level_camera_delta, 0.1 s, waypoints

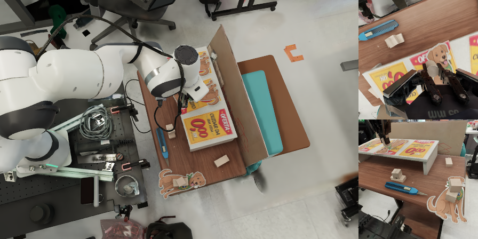R 31 1028 417, 1 100 1, 7 -1 100, 29. Camera 1159, 1 95 30, 100 -1 0

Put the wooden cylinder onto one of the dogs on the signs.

R486506527500500502471
